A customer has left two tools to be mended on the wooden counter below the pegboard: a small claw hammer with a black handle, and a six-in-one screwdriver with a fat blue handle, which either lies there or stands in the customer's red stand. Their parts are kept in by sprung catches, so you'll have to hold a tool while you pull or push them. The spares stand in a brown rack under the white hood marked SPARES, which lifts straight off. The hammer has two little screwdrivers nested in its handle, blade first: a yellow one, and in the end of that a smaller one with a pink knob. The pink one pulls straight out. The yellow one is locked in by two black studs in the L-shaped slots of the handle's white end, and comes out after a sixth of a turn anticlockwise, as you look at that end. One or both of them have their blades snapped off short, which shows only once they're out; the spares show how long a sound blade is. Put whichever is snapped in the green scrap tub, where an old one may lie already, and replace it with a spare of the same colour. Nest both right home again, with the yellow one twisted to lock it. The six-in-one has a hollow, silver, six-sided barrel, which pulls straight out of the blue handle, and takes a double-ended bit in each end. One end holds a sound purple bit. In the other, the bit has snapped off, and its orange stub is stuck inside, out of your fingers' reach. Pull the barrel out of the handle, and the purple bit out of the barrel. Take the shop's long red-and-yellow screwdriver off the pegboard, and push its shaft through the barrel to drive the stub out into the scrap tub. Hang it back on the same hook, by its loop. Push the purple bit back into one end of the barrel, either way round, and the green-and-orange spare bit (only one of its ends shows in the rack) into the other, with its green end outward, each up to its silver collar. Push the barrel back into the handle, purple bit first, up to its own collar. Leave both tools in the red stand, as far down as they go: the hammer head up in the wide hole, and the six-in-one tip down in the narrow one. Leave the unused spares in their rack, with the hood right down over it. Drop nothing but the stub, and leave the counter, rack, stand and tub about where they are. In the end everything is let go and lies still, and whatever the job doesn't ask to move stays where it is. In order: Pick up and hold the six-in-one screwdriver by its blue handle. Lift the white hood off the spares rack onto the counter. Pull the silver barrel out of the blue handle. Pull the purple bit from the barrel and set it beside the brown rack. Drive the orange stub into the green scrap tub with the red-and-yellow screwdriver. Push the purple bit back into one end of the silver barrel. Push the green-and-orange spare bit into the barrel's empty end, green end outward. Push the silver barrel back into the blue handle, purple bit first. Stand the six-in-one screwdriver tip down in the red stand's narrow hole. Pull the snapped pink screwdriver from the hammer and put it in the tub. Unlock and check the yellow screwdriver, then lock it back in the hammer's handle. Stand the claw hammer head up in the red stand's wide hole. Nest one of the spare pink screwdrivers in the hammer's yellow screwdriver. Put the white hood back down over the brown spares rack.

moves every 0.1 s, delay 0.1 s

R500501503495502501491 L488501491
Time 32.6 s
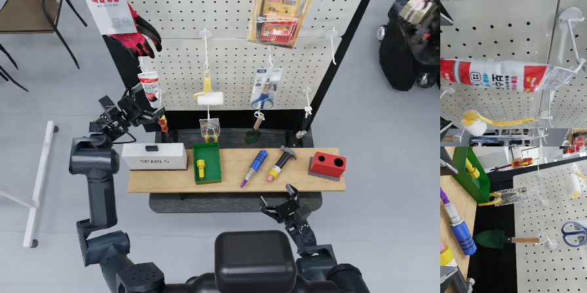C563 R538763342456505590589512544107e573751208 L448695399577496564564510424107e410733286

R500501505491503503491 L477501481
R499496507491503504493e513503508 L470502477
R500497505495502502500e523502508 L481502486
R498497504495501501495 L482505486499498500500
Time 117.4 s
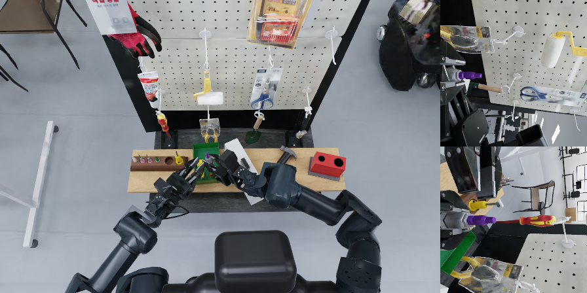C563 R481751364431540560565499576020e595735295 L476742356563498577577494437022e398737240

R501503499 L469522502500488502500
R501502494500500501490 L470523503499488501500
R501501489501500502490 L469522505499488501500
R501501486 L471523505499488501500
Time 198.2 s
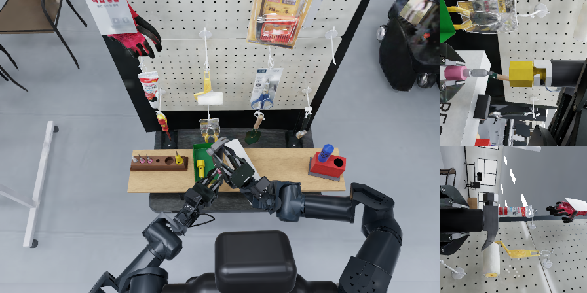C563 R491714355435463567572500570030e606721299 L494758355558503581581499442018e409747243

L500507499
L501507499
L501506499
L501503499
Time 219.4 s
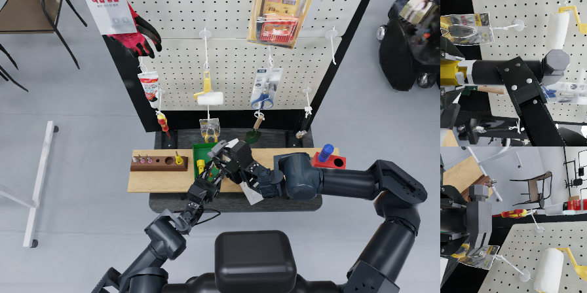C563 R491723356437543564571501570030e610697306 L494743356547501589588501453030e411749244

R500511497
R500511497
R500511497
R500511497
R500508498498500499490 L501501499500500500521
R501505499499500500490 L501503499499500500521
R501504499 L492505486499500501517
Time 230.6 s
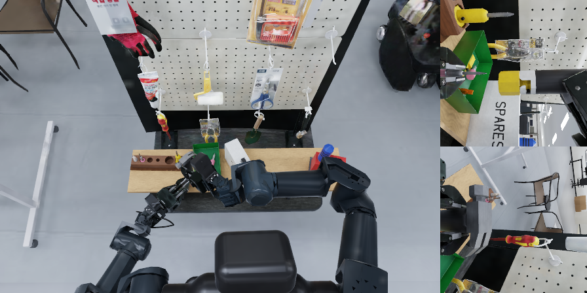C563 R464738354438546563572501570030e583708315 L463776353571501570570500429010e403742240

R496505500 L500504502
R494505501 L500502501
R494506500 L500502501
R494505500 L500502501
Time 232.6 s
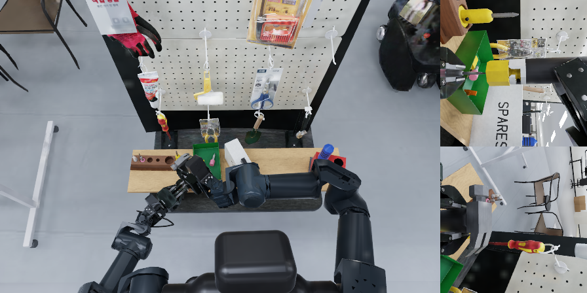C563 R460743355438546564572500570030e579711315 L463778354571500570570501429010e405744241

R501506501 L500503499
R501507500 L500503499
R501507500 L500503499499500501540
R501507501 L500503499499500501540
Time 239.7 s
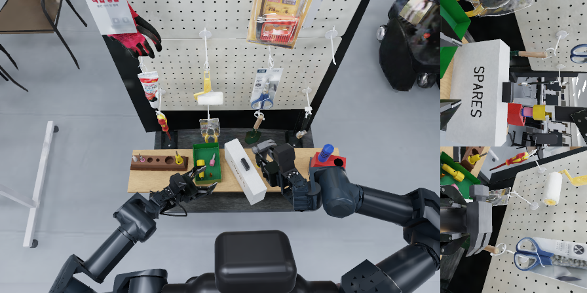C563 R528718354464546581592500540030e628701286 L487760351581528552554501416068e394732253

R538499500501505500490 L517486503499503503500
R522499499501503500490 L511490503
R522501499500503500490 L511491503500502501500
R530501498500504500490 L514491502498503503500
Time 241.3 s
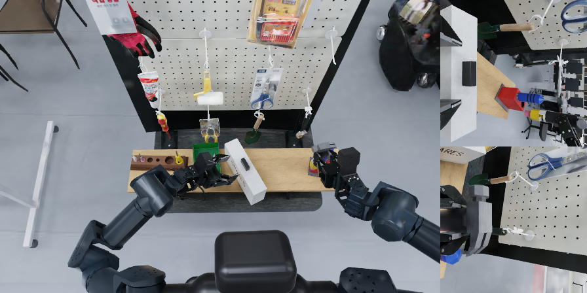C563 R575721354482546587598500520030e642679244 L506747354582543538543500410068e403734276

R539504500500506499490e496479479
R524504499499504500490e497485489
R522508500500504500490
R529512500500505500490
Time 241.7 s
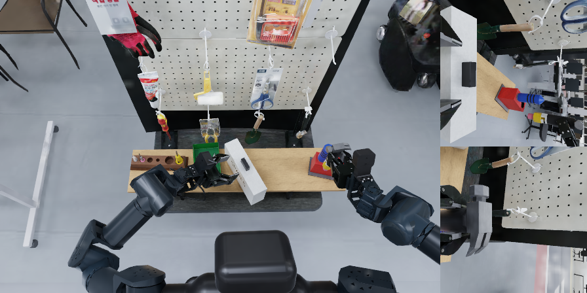C563 R586722354487545588599500514030e641673238 L506747354582543538543500410068e403734276

R534516498499505499490
R522510499500503500490
R517512499499503500490
R515513499499503500490
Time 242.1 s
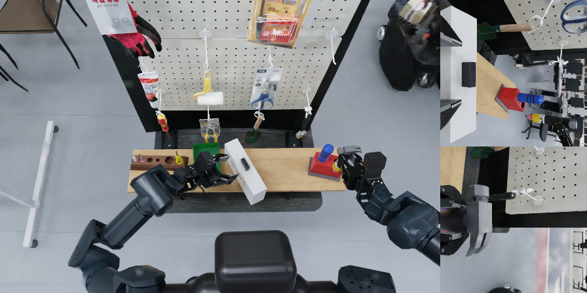C563 R596727354492545589600500509030e640672235 L506747354582543538543500410068e403734276

R515512499500503500490
R512509499500502500490
R510508499499502500490
R509506499
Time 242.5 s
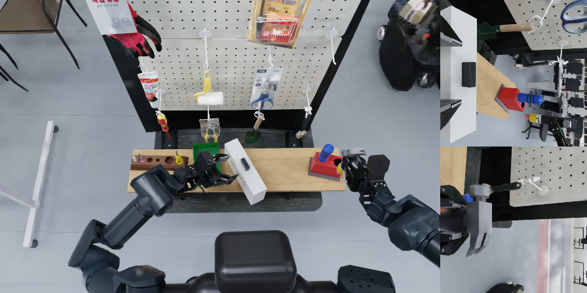C563 R601732354494546589600500506030e640672235 L506747354582543538543500410068e403734276

R507505499500502500490
R507505499
R507505500
R507505500500501500490
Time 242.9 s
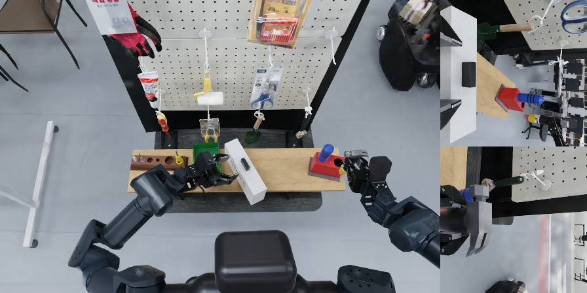C563 R603734354496546589600500504030e640672235 L506747354582543538543500410068e403734276

R505503500
R502501500
hold
hold
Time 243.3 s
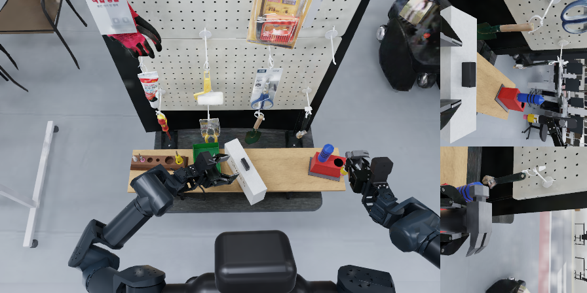C563 R605735354497546589600500504030e640672236 L506747354582543538543500410068e404735277

hold
R501500512501500499490 L513506505
R501501524502500499490 L525512509
R501500526503500499490 L528513508
R502499522 L523510508
R502499518 L519508507
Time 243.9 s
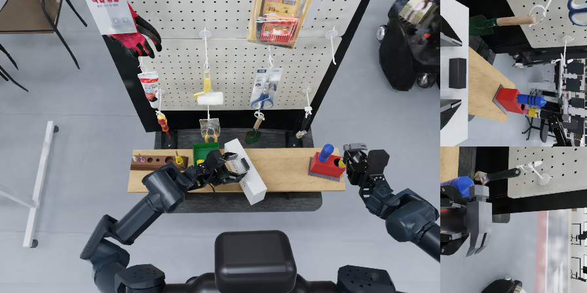C563 R605736362497544590600499504030e641677241 L515751358582543538543500410068e410738280

R501497511 L511504504
R501503504 L503501501501500499460
R501508501 L499499501501500500460
R501511500 L499502500500500500460
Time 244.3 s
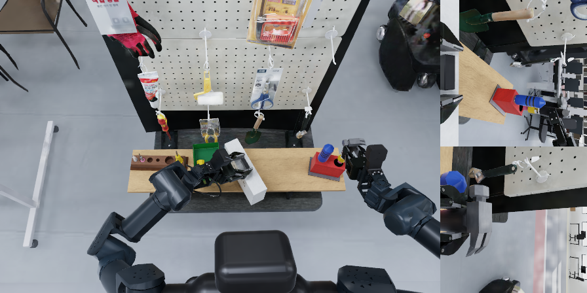C563 R605737366497543590600499504030e642680245 L519752359582542539543500410050e414739282

R501507500 L500501499500500500460
R500506500 L500501499500500500460
R500506500 L499501499500500500460
R500508499
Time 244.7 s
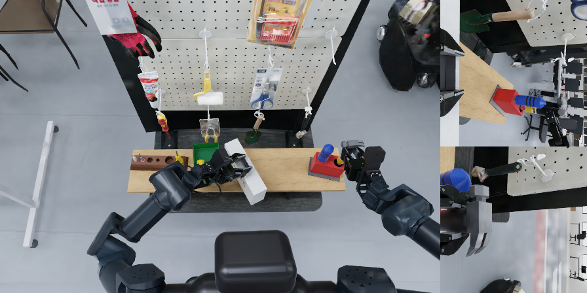C563 R605740366497543590600499504030e642681246 L519752359582542539543500410044e414739282

R501508499
R501508500
R500504500
hold
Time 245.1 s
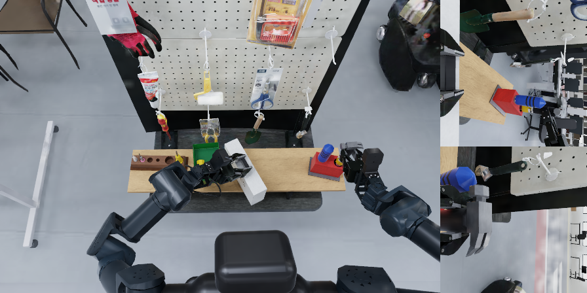C563 R605742366497543590600499504030e642682246 L518752359582542539543500410044e414739282

hold
hold
R500503500
R499506500
R500507500
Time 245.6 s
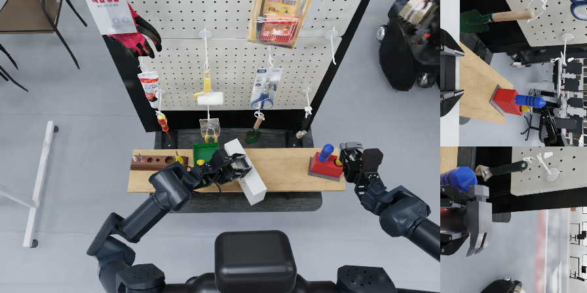C563 R605743366497543590600499504030e642683247 L518752359582542539543500410044e413739282

R501507500
R501507500
R500507500
R501507500
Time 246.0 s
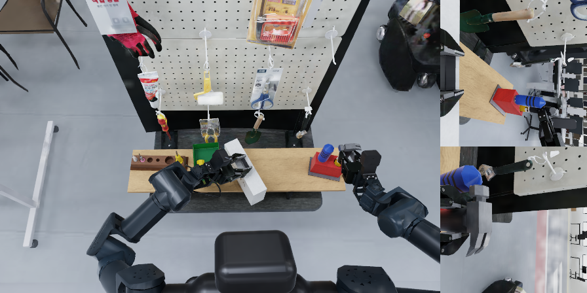C563 R605746366497543590600499504030e642684248 L518752359582542539543500410044e413739282

R501508500
R501508500
R501507500
R501507500
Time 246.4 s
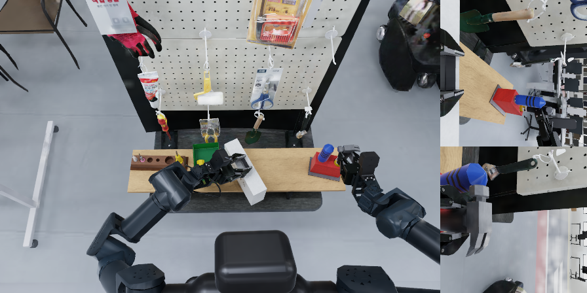C563 R605748366497543590600499504030e642685249 L518752359582542539543500410044e413739282

R501507500
R501507500
R501507500
R500507499
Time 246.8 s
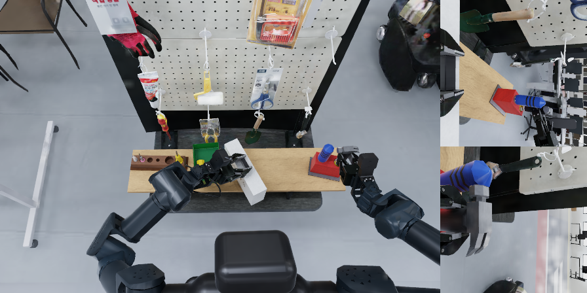C563 R605751366497543590600499504030e642686249 L518752359582542539543500410044e413739282

R500507500
R501508500
R501507500
R501507500
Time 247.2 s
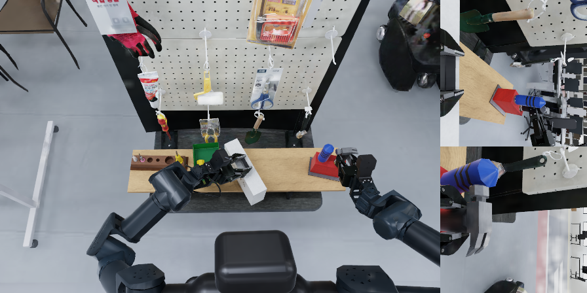C563 R605754366497543590600499504030e642688250 L518752359582542539543500410044e413739282

R500507500
R501507499
R501507499
R501508500
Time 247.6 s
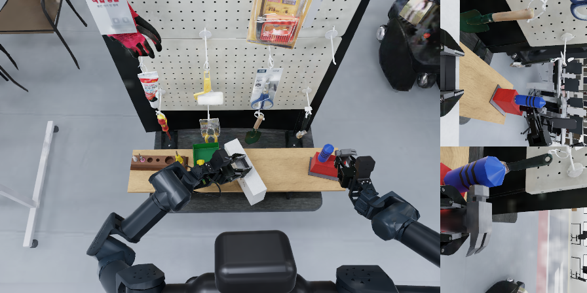C563 R605756366497543590600499504030e642689251 L518752359582542539543500410044e413739282

R500508500
R501507499
R501507498
R501507498
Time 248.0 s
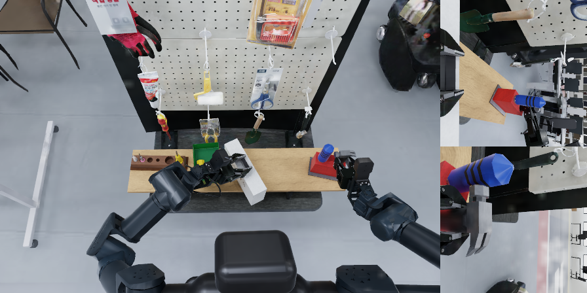C563 R605759366497543590600499504030e641690252 L518752359582542539543500410044e413739282

R500506498
R500505498
R500500500500500500490
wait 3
R500500500500500500517 L500487500
R500500500500500500517 L500472500
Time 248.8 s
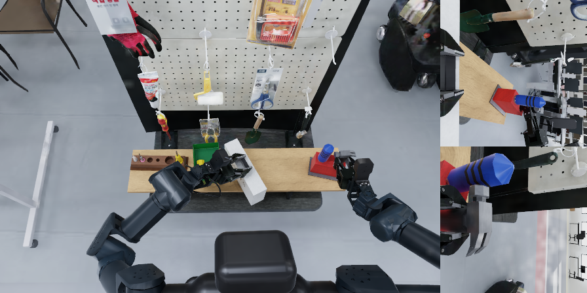C563 R605759366497542591600499504030e641691252 L518752359582543538543500410044e414739282

R500501500500500500515 L502459502
R500501500500500500505 L504451504503500498490
L503452504503500498490
L503465504503500498490
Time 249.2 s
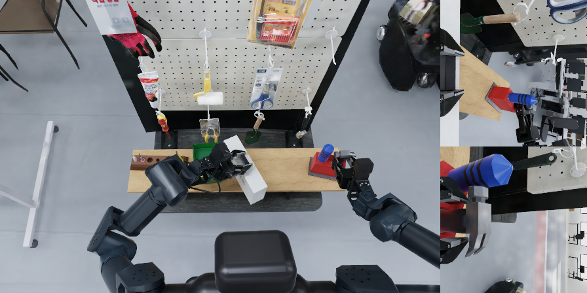C563 R605758366497542591600499504046e641690252 L518741358581545538543498410044e415736287

R501500491 L496467504503498498490
R501498483 L489464503502496499490
R500498480 L487457505503495498490
R499498480 L479468505503492498490
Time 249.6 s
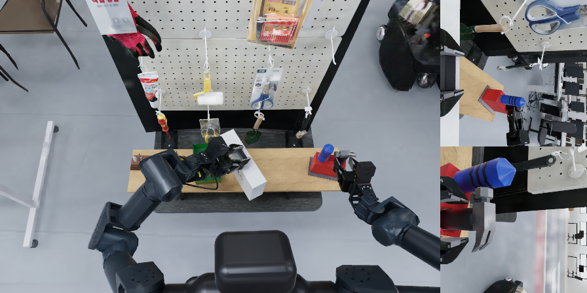C563 R605757362497541591600499503046e642688250 L514730359580545541546499411044e415734290

R499498481 L470479506503490498490
R499498480 L465486505502489498490e483498487
R499499487 L478490504501493499490e485495492
R500497485 L478490504502492499490
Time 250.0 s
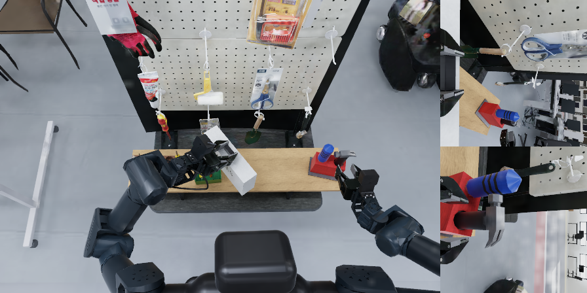C563 R605756355497541591600499504046e642683245 L503724360574544551557500418044e412734287

R500493479 L471489504502490499490
R500493475 L464489506501488499490e481495485
R499496484 L478491505501492499490e482491490
R499494482 L477492506502492499490
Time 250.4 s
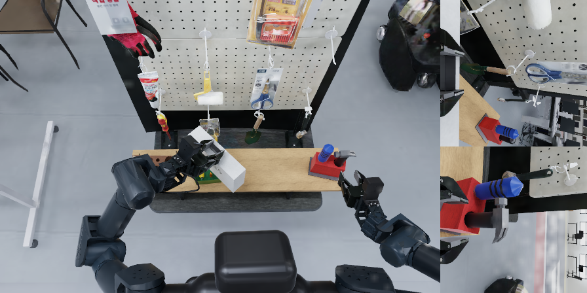C563 R606753348497541591600499503046e641677240 L492722361566544561568500427044e407733282

R499490476 L470492506501490499490
R499489472 L464490508502487499490
R499494482 L479491505502492499490e487493489
R499500493 L480493505501493499490e485491490
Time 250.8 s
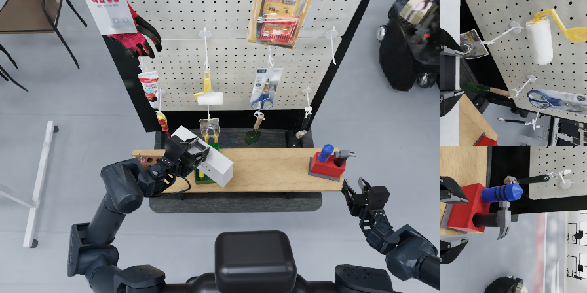C563 R606749339497541591600499503046e640670235 L480721363557543570577500437044e402732277

R499501499 L470494508501489499490
R499501499 L465492511501487499490
L466493511501487499490
L465493513502486499490
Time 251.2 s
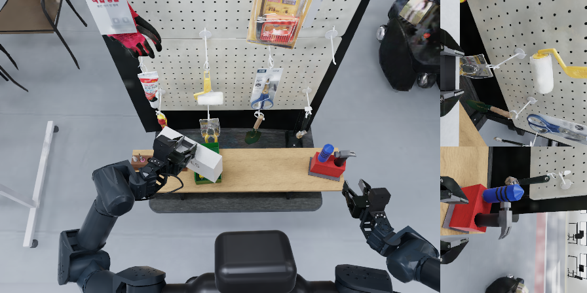C563 R606749339497542591600499503046e640670235 L470721365548544576585500447044e398730273

L468494512501487499490
L469494511501488499490e494496493
L467493513501487499490e494496493
L468494512501487499490
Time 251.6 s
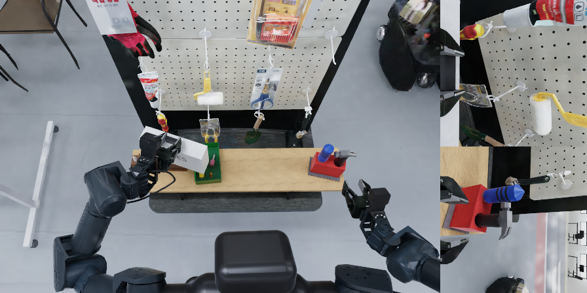C563 R606749338497542591600499504046e640669235 L454720370530544585594501466044e396729270

L468494512502487499490
L466494512501487499490
L468494511501488499490
L471501511502488498490
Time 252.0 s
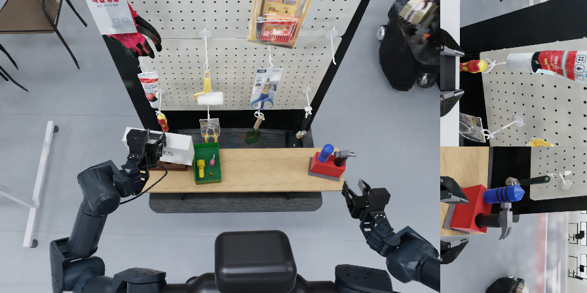C563 R606749338497542591600499504046e640669235 L441720374514544589599501484044e395729268

L471510511502488499490
L483509506500493499490
L495513502
L499518501
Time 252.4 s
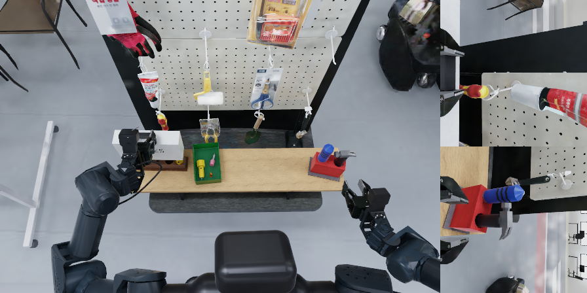C563 R606749338497542591600499504046e640669235 L431724377503543590600501496044e396731266

L501522500
L502510500
L502507500
L501506501
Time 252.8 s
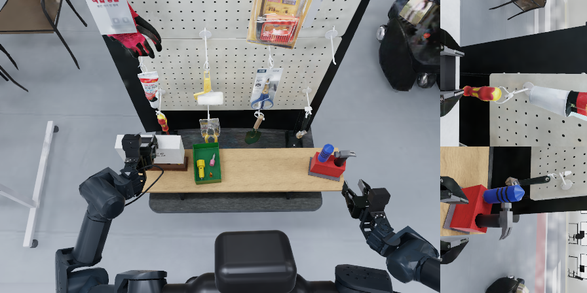C563 R606749338497542591600499504046e640669235 L431732377503544590600501496044e397734261

L501508501
L501505501
L501504501
L501503501
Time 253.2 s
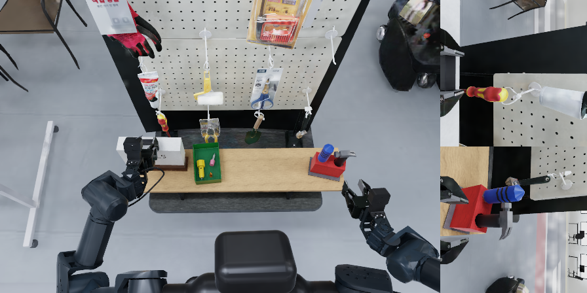C563 R606749338497542591600499504046e640669235 L431736377503544590600501496044e397735259

L501503501
L500502502
L500501502
L500498502
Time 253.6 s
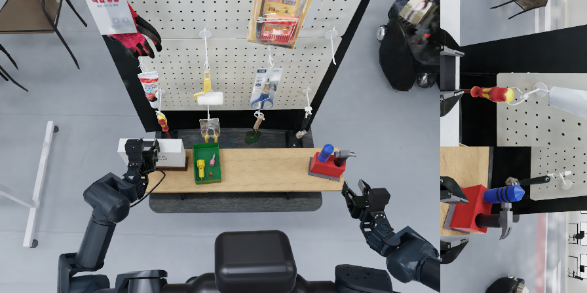C563 R606749338497542591600499504046e640669235 L431740377503544590600501496044e398736258

L501496502
L501495502
L500495502
L499494502
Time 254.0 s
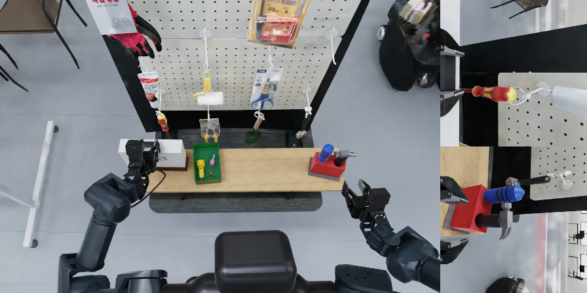C563 R606749338497542591600499504046e640669235 L432740377503544590600501496044e398736258

L500494502
L500494502
L500494502
L500494502
L500494502
L500495502
L500496501
L500498500
L500498500
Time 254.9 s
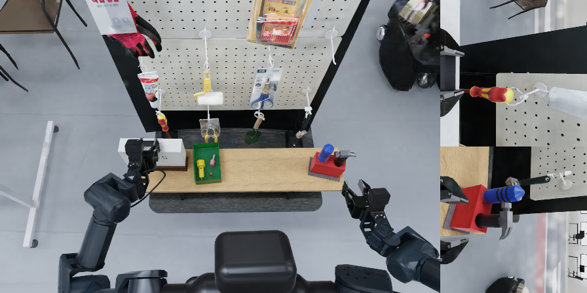C563 R606749338497542591600499504046e640669235 L431739378503543590600500496044e398736258

hold
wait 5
L500503500
L500506500
L500507500500500500490
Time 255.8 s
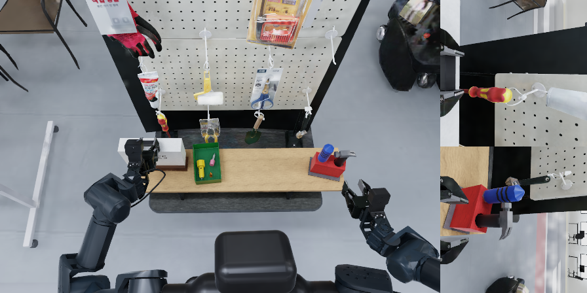C563 R606749338497542591600499504046e640669235 L431739378503542591600500497044e398736257

L500508500
L500509500
L500508500
L500508500
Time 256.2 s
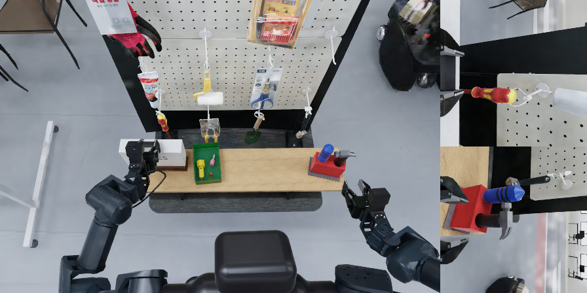C563 R606749338497542591600499504046e640669235 L431742378503542591600500497044e398737256

L500508500
L500508500
L500508500
L500508500
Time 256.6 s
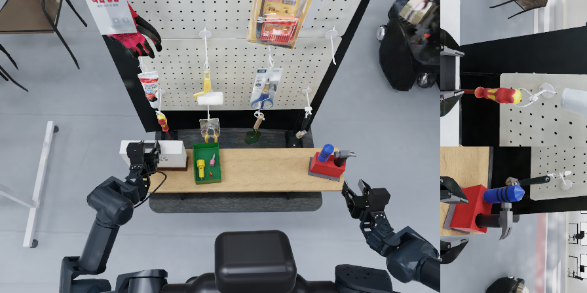C563 R606749338497542591600499504046e640669235 L431744378503542591600500497044e398737255

L500508499
L500508500
L500509500
L500508500
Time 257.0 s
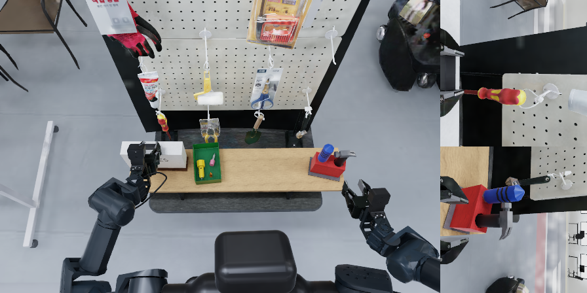C563 R606749338497542591600499504046e640669235 L431746378503542591600500497044e399738254

L500508500
L500508500
L500508499
L500508499
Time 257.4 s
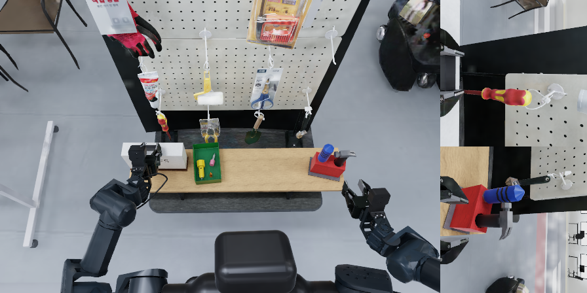C563 R606749338497542591600499504046e640669235 L431749378503542591600500497044e399738253

L500509499
L501508498
L501505499
L501505499
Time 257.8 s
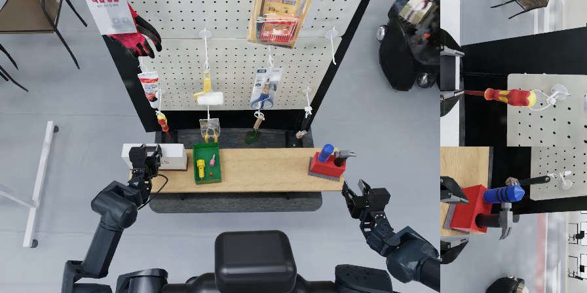C563 R606749338497542591600499504046e640669235 L431750378503541591600500497044e399739252

L501504499
L501504499
L501505499
L501505499
L501504499
L501504499
L501505499
L501505499
L501504499
L501504499
L501505499
L501505499
L501504499
L501504499
L501505499
L501505499
L501504499
L501504499
L501505499
L501505499
L501504499
L501504499
L501505499
L500502500499500500525
L500499500500500500525
L500499500500500500522
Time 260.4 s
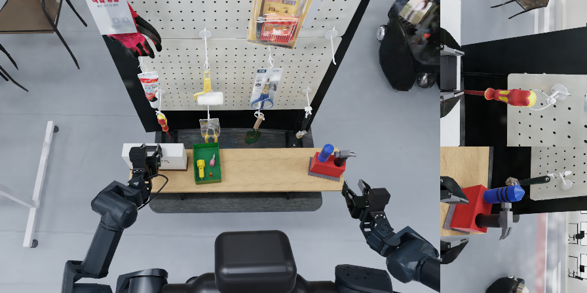C563 R606749338497542591600499504046e640669235 L431750378503541591600500497054e399739252

L500501500500500500507
L499498486
L499493471
L498494471
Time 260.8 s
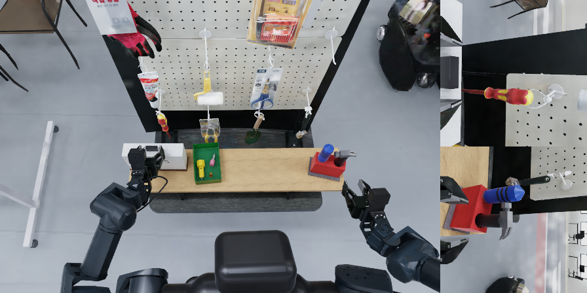C563 R606749338497542591600499504046e640669235 L431748374503541591600499497068e399738249

L498496471
L498496469
L498497471
L498500483
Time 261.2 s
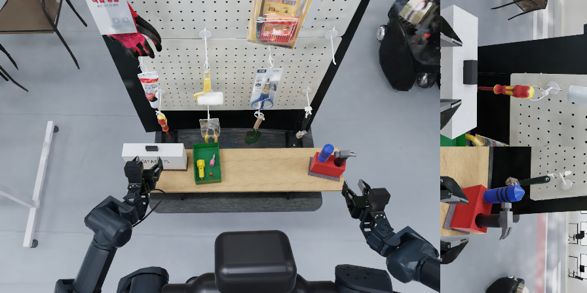C563 R606749338497542591600499504046e640669235 L431745362503540591600500497068e397736239

L498501486
L499500485
L500500485
L500501488
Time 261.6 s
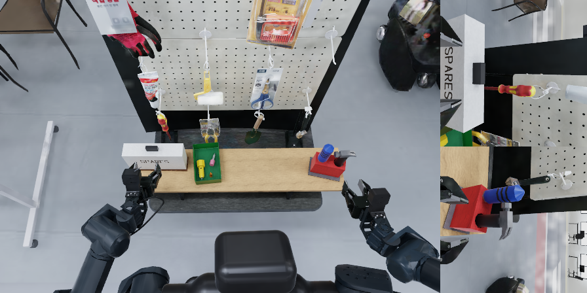C563 R606749338497542591600499504046e640669235 L430743356503540591600500497068e397735232

L500501490
L500502491
L500502492
L499502492
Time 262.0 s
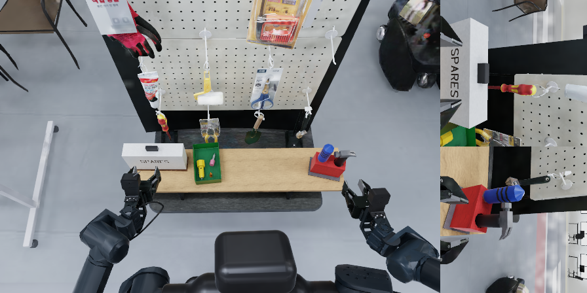C563 R606749338497542591600499504046e640669235 L430743353503541591600500497068e398734229

L500501492
L500502494
L500503497
L500503499
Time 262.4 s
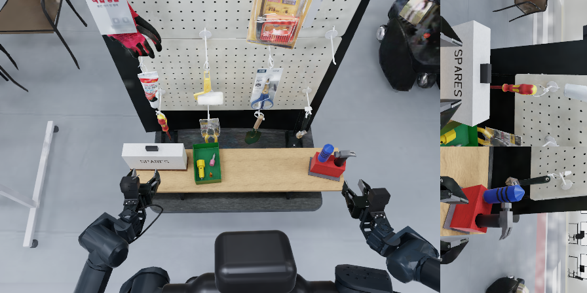C563 R606749338497542591600499504046e640669235 L430742350503541591600500497068e398734226

L500503499
L500502499
L500502500
L500503500
L500503500
L500503499
L500503499
L500503500
L500502500
L500502500
L500502500
L500502500
L500503500
L500502500
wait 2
